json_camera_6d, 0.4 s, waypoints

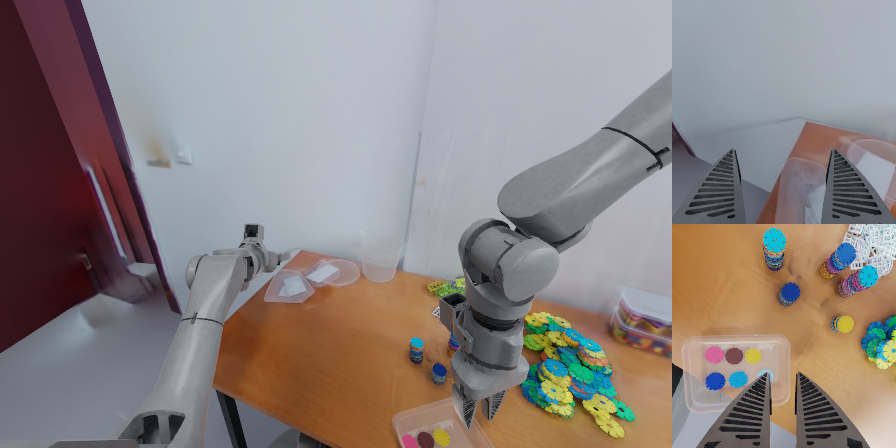R 244 331 470, 14 88 45, 96 -24 16, 33. L -215 102 875, -2 4 100, 100 0 2, 119. Base. Camera 584, 0 -90 -43
{"right": {"position": [0.244, 0.331, 0.470], "rotation": [-0.248, -0.407, 0.879, 0.958, -0.238, 0.160], "gripper": 0.033}, "left": {"position": [-0.215, 0.102, 0.875], "rotation": [-0.006, -0.999, 0.042, 1.000, -0.005, 0.018], "gripper": 0.119}, "base": [0.000, 0.000, 0.000]}

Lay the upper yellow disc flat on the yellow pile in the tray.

{"right": {"position": [0.284, 0.310, 0.510], "rotation": [-0.259, -0.414, 0.873, 0.963, -0.180, 0.200], "gripper": 0.037}, "left": {"position": [-0.215, 0.102, 0.875], "rotation": [-0.006, -0.999, 0.042, 1.000, -0.005, 0.018], "gripper": 0.119}, "base": [0.000, 0.000, 0.000]}
